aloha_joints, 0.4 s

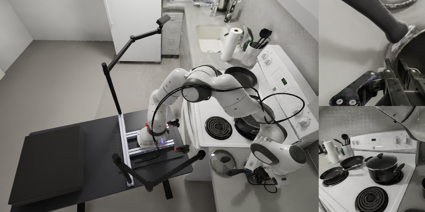R joints -19 23 -31 -108 16 125 -7, 424 -453 61, 0 2 -100, 78 63 1, 18. Camera -135 -554 1004, 15 58 -80, 97 -25 0
[-0.328, 0.398, -0.541, -1.878, 0.272, 2.186, -0.120, 0.20]

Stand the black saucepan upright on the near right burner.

[-0.346, 0.415, -0.525, -1.880, 0.279, 2.222, -0.135, 0.00]
